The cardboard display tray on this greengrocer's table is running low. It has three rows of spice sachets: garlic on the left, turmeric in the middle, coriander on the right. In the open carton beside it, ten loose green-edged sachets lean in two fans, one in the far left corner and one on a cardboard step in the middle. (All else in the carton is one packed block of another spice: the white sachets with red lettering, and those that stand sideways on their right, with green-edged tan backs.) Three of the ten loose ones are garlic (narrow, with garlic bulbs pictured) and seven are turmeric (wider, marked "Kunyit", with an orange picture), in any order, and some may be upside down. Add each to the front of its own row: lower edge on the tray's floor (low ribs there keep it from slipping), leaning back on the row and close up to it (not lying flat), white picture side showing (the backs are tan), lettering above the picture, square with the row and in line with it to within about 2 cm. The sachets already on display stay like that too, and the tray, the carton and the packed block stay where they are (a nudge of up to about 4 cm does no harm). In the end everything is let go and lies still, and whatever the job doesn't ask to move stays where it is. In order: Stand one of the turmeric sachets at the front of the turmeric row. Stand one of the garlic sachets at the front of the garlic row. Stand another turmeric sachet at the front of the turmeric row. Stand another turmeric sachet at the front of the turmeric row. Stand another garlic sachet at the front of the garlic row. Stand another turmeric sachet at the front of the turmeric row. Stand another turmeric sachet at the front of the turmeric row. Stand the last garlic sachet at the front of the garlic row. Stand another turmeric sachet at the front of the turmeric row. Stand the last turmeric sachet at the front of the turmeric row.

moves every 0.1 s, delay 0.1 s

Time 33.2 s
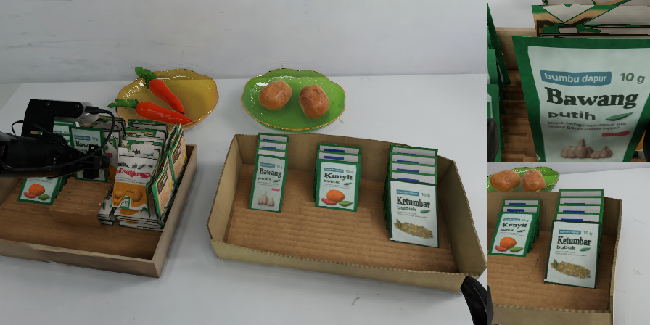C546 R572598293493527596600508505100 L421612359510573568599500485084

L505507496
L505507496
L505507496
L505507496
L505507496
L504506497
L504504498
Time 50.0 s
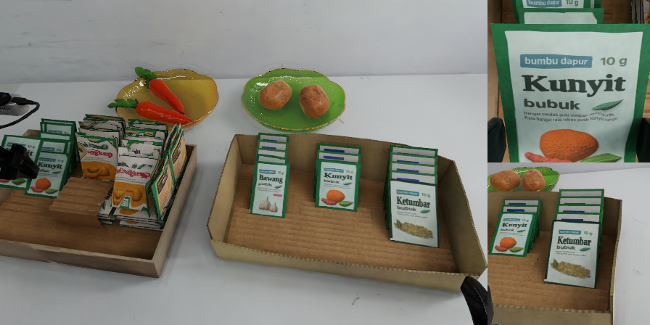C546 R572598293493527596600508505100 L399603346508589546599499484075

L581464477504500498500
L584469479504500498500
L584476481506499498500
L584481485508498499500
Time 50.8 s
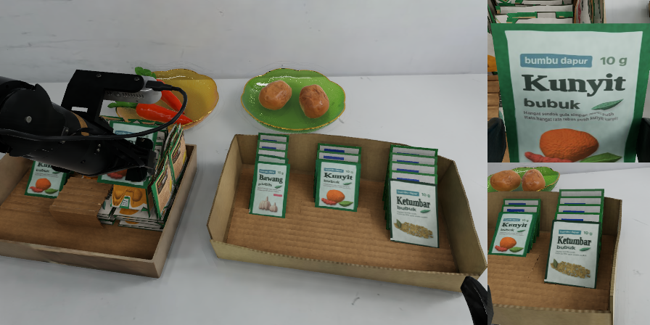C546 R572598293493527596600508505100 L456589333511583555598499481075

L586512506508498498500
L587515511508498498500
L588514514509499497500
L588514514509499497500
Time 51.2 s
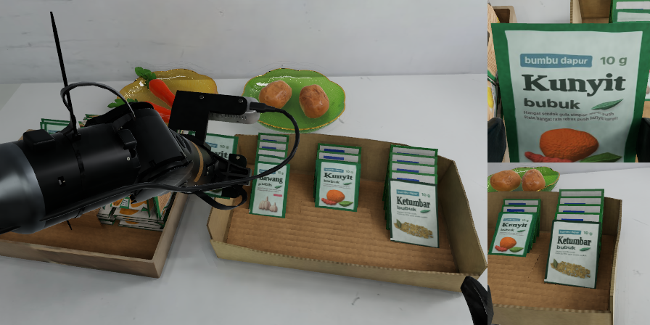C546 R572598293493527596600508505100 L485596333511579561598501481075

L588514514509499497500
L587515513508499498500
L582518514507498499500
L577520515507498499500
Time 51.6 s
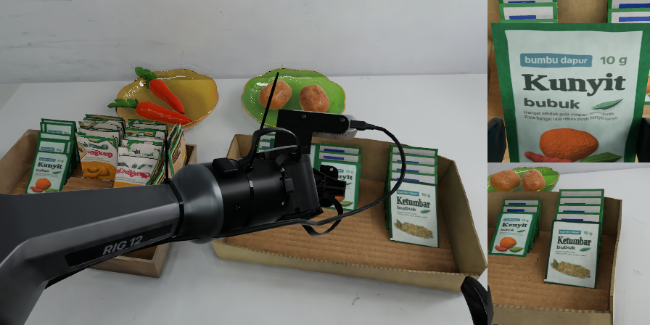C546 R572598293493527596600508505100 L516603336515573566598499479075

L556528522506498500500
L537535528505498500500
L518536528503498500500
L507533528503497500500
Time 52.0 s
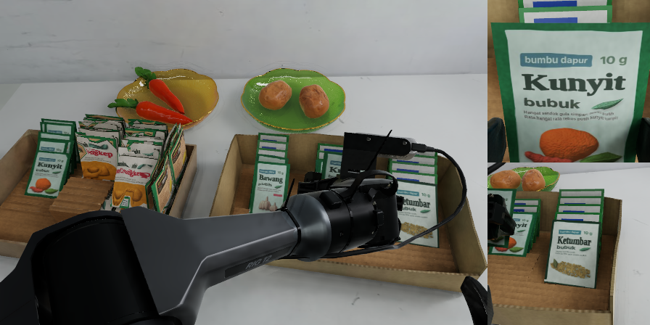C546 R572598293493527596600508505100 L536616341515571569598500479075

L501522522503498499500
L500512517503499499500
L500501512503499498500
L500495509503499498500
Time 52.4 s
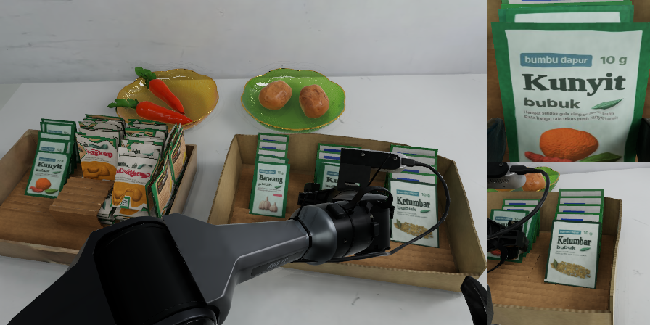C546 R572598293493527596600508505100 L536626345514571569598501480075

L499496508
L499496508
L498496508
L498496508
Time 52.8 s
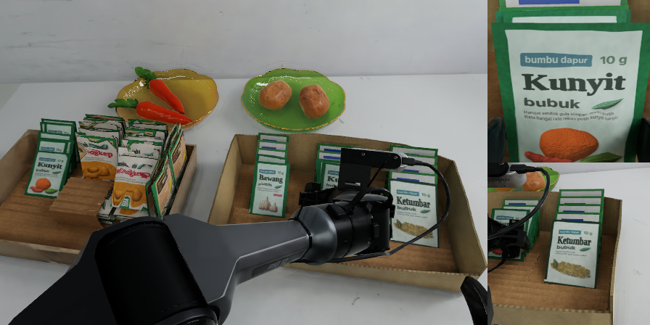C546 R572598293493527596600508505100 L537626346514570570598500481075

L498496508
L498496508
L498496508
L498496508
L498497506
L499497504
L500497502
L501497501
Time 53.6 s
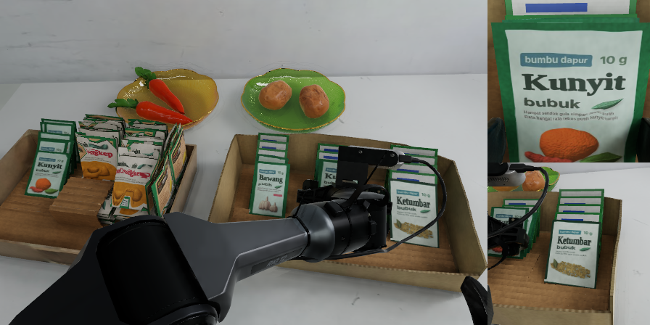C546 R572598293493527596600508505100 L536626347514569571598500481075

L501497501
L501497501
L501497501
L501497500
L501498500
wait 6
L500499500500500500514
L500499500500500500514
L500499500500500500509
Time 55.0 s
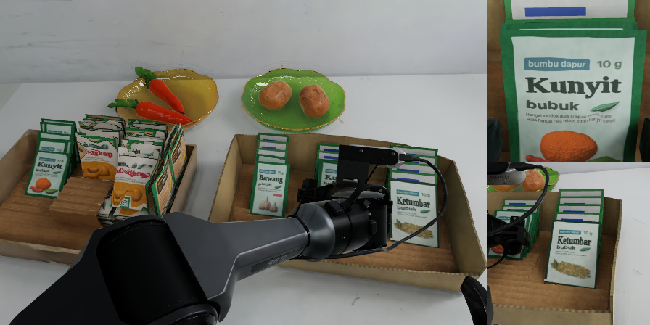C546 R572598293493527596600508505100 L536625347514569571598500481084

hold
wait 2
L500489494
L499479488
L490459477
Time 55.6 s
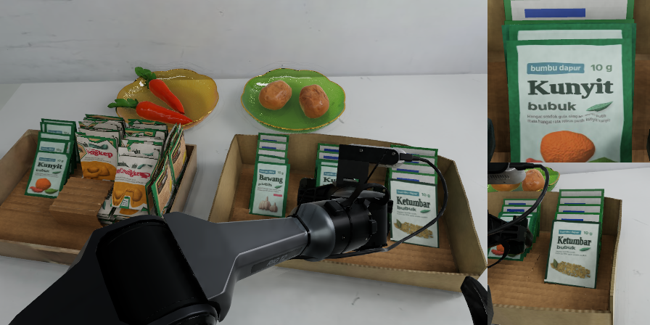C546 R572598293493527596600508505100 L536624347514569571598499481088

L482445467
L461444463498500502500
L444447465497500502500
L423464475495499503500
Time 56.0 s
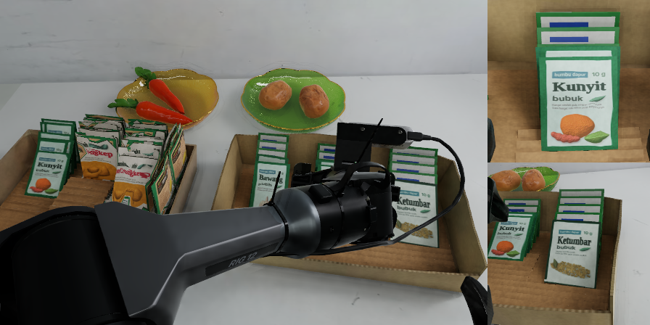C546 R572598293493527596600508505100 L530606339516568571598498480088

L411477484494498503500
L403488492493498503500
L404491494492499502500
L406492494492500501500
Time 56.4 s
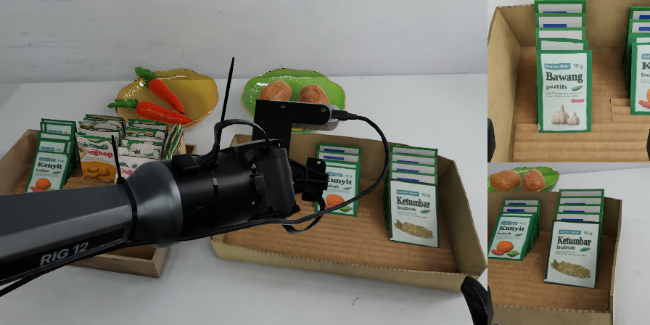C546 R572598293493527596600508505100 L501596335512573568599500483088

L407492493493501501500
L408493495493501501500
L409495496493502501500
L410498500492502501500
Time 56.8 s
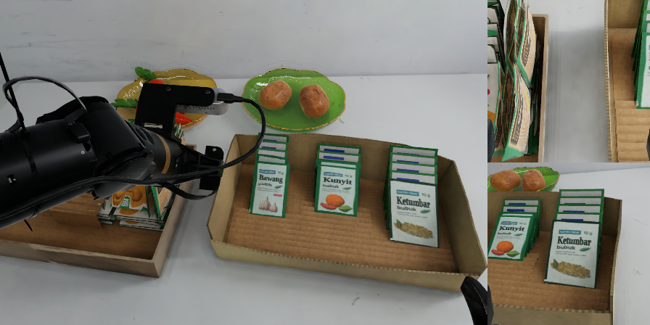C546 R572598293493527596600508505100 L468592334509578562599500485088

L411500503492502501500
L412505506492502501500
L412508507492502500500
L414513511493502500500
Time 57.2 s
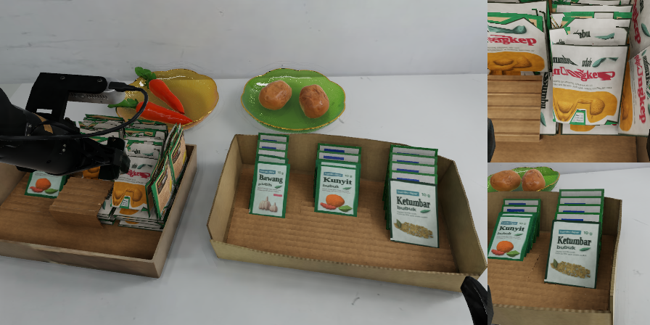C546 R572598293493527596600508505100 L437591337508583555599500485088

L415520514493503499500
L419528518494503499500
L421532522494502499500
L448538532496502498500
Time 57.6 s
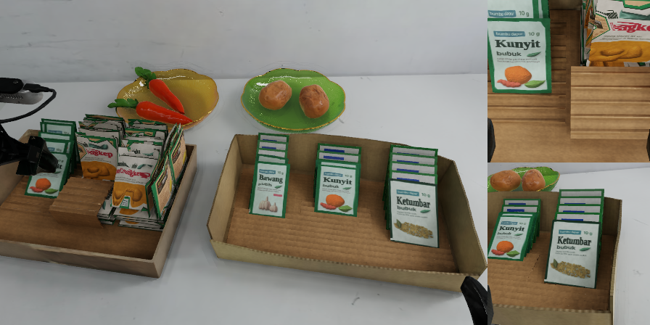C546 R572598293493527596600508505100 L407597342508587549599500485088

L473543539497501498500
L496537535
L504528530
L507514519
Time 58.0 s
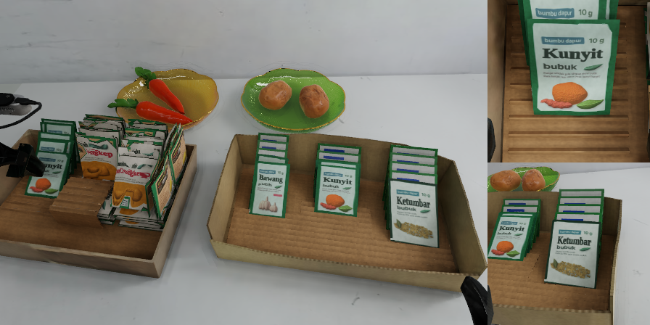C546 R572598293493527596600508505100 L395610352509589545599498484088

L506505511
L505501506
L504501504
L504501504
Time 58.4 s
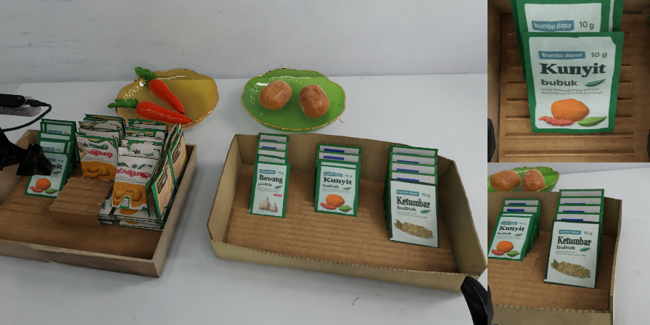C546 R572598293493527596600508505100 L396613355509589545599499483088

L505501503
L504501503
L504501503
L505501503
L505501503
L505501503
L504501503
L504501503
L504501503
L503502502
L503501502
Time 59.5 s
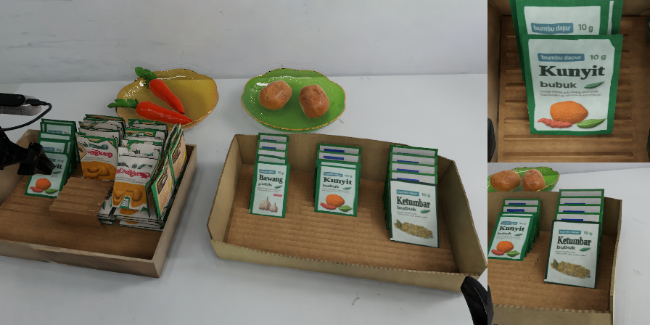C546 R572598293493527596600508505100 L396613356509588546599498484088

L503501502
L503502502
L503502502
L503501502
L503501502
L503501502
L503501502
L503501502
L503501502
L502501501
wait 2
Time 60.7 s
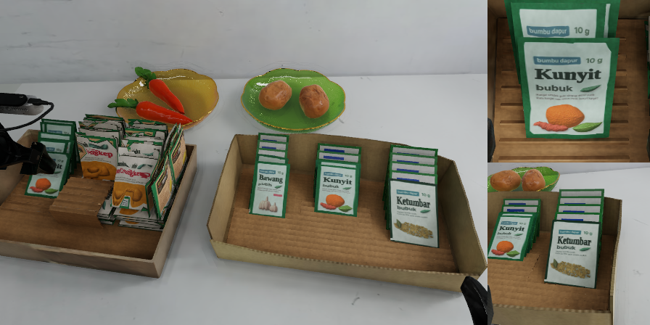C546 R572598293493527596600508505100 L397613356510588546599497484088

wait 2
L499511501501500501500
L499521503
L498533505501501502500
L499541504
L499535503
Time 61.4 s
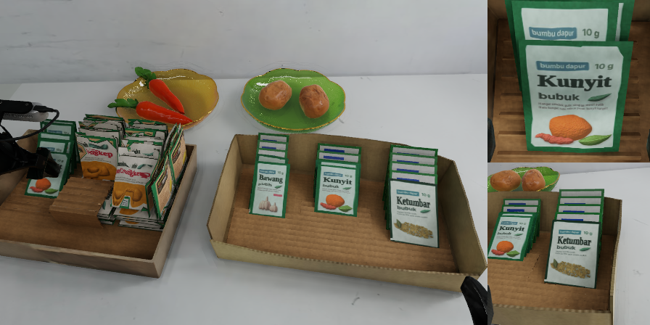C546 R572598293493527596600508505100 L396619358508587548599499485088

L500526502
L500514500
L501507499
L502504497
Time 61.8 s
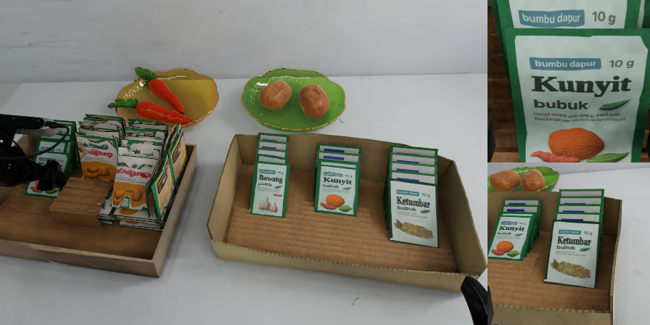C546 R572598293493527596600508505100 L396626360508587548599500484088

L502504497
L502504497
L501504496
L501504496
L501504496
L501504496
L501504496
L501503497
L501502498
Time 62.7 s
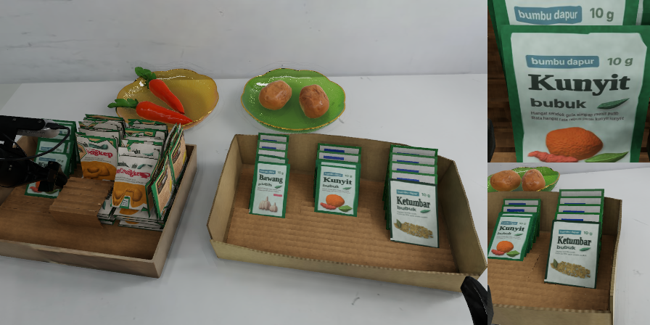C546 R572598293493527596600508505100 L396627359508587548599499484088

hold
hold
hold
hold
L500501500
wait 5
L500500500501499500482
L500500500501499500482
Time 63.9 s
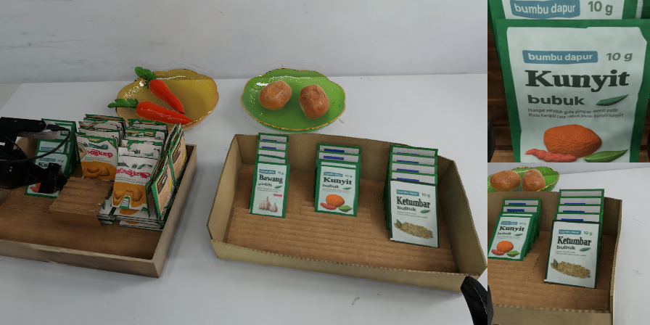C546 R572598293493527596600508505100 L396627359508588548599499484085

L500500500500500500490
L500500500500500500495
L500500500500500500495
L500499500500500500495
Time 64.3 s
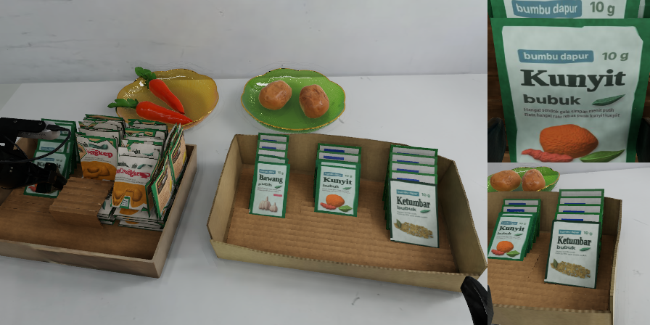C546 R572598293493527596600508505100 L396627359508587548599499484076

L500499500500500500505
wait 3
L500489498
L500478496
L498459484
L497442473
L509432463
L521431457501500500500
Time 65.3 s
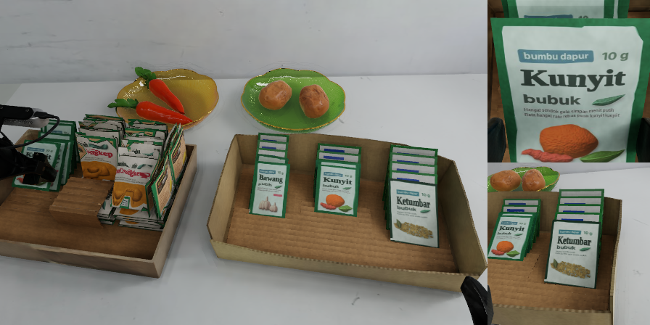C546 R572598293493527596600508505100 L396615355508587549599500484076

L547443459501500499500
L566453465502500498500
L580463470503501498500
L583468473503500498500
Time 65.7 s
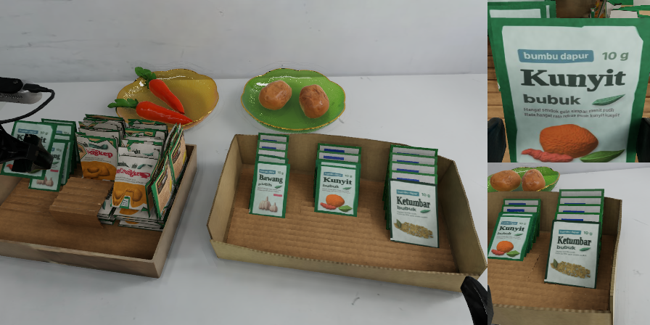C546 R572598293493527596600508505100 L411596343508585552599500483076

L584477476504499498500
L584483480505498498500
L584491484507498498500
L585494488508498498500
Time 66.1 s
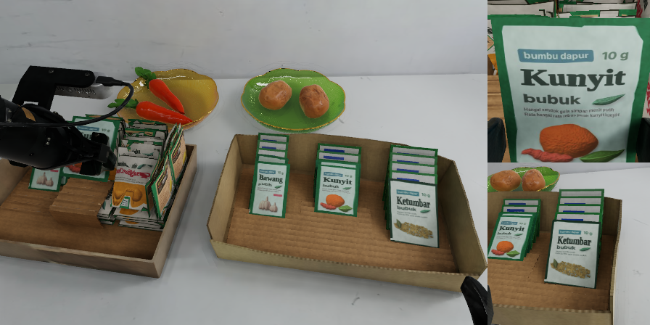C546 R572598293493527596600508505100 L441589335511584554598499481076

L585500494508498498500
L585505498508498497500
L586512504507498497500
L588514508508498497500
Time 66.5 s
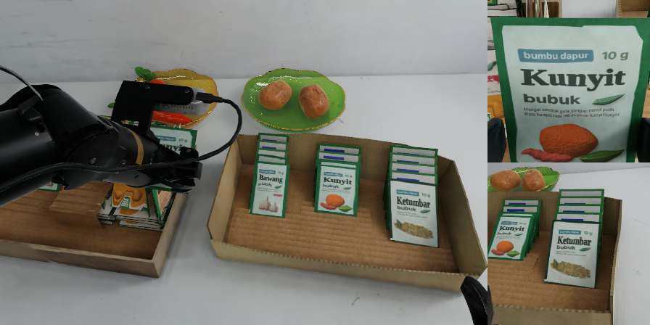C546 R572598293493527596600508505100 L470592332511580558598501481076

L589514510508499497500
L589514509507499497500
L587515508506499497500
L585516507506498498500
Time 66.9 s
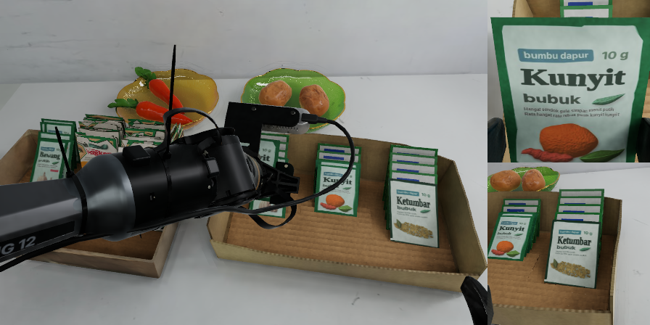C546 R572598293493527596600508505100 L500599333513576563598500480076

L580519509506498498500
L576522511506498498500
L556529519505498499500
L538535526504498500500
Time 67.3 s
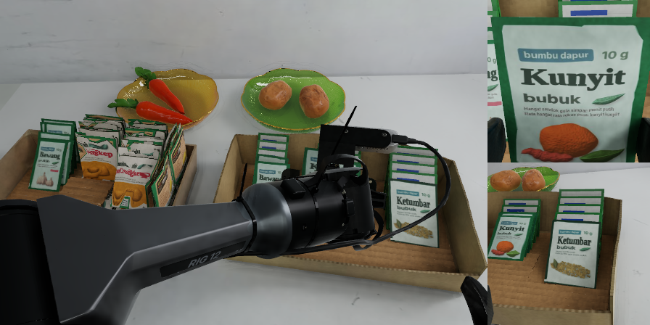C546 R572598293493527596600508505100 L529609335516573567598498480076

L519536527503498500500
L508533526
L501521521
L501511516
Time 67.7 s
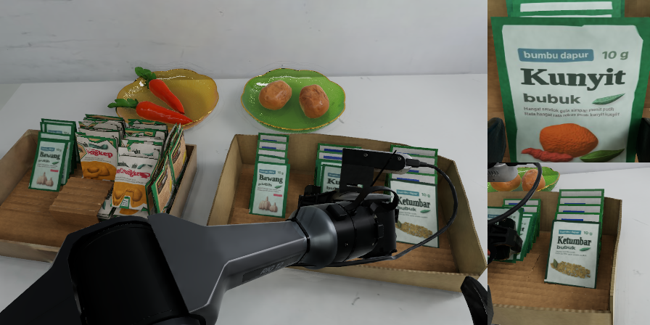C546 R572598293493527596600508505100 L535624341513573567598500481076

L501501511502500498500
L502496508
L500496507
L500496507
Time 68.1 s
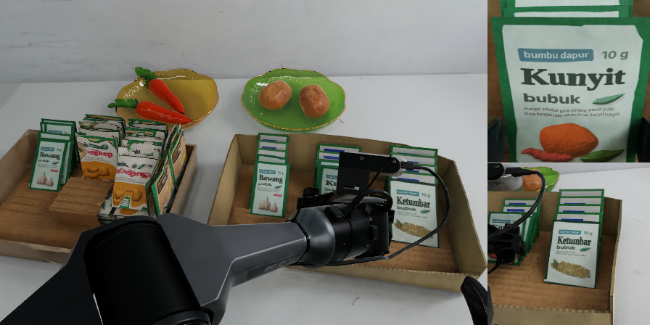C546 R572598293493527596600508505100 L536626342514572568598499480076

L499496507
L499496506
L499496506
L499496506
L499496506
L499496506
L499496506
L499496505
L500496504
L501496503
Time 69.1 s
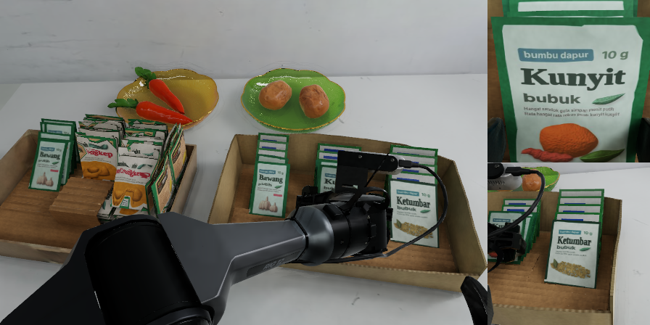C546 R572598293493527596600508505100 L535626344514572568598499481076

L501496502
L501497501
L500498501
L500498501
L500498501
L500498501
L500498501
L500498501
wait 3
L500498500501500500514
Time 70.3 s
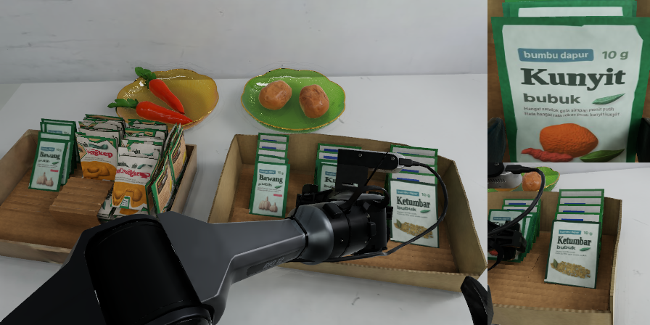C546 R572598293493527596600508505100 L536626344514572568598499481076

L500499500501500500513
L500499500500499500509
hold
hold
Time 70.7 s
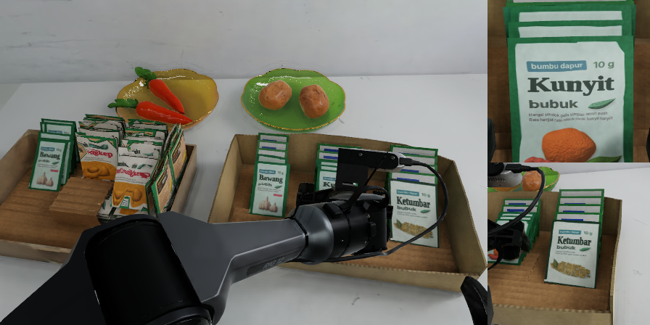C546 R572598293493527596600508505100 L536625345514571569598499481088

L500501498
L499491492
L499481486
L489462477
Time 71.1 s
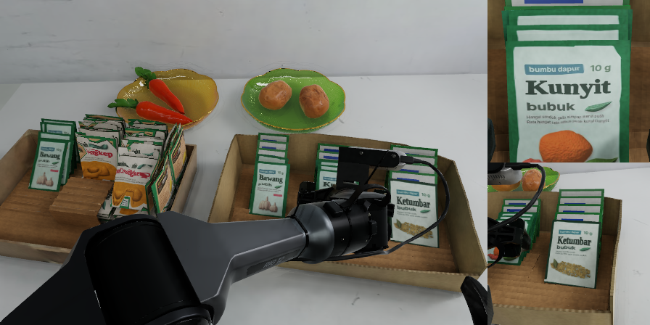C546 R572598293493527596600508505100 L536624344515571569598498481088

L482445466
L461442464
L444445466
L423462478497499502500
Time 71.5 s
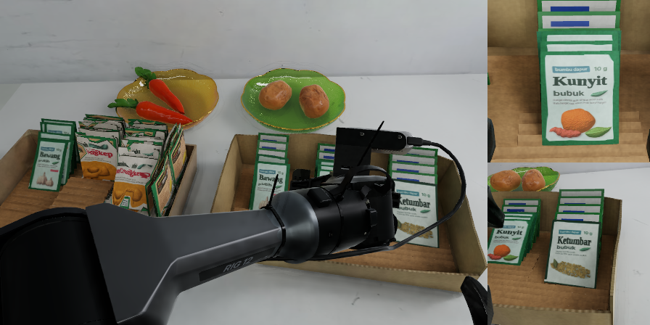C546 R572598293493527596600508505100 L529607336516570569598498480088

L412476488496499502500
L403486497495499503500
L404489498495499502500
L406489498495500501500
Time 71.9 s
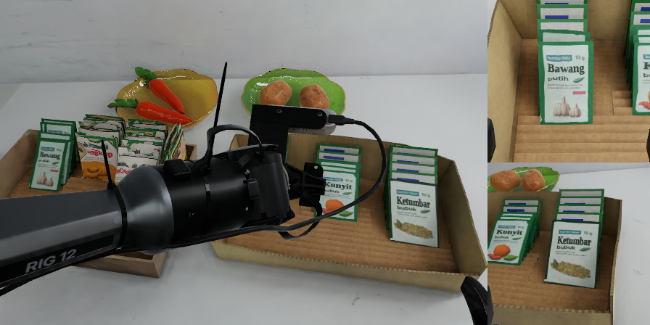C546 R572598293493527596600508505100 L500596333512573567599500483088

L408490497496501500500
L408492499496501500500
L409494500496501501500
L410497503496501501500
